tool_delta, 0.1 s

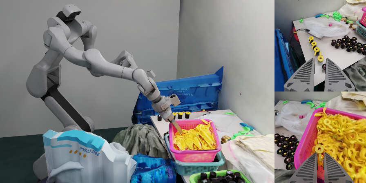R 235 779 1506, 54 83 15, 27 0 -96, 20. L 150 768 1926, 64 75 -18, -27 0 -96, 37. Camera 907, 0 34 94, 100 0 0

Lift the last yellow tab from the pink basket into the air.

R500499502500500499502 L500500500500500500501
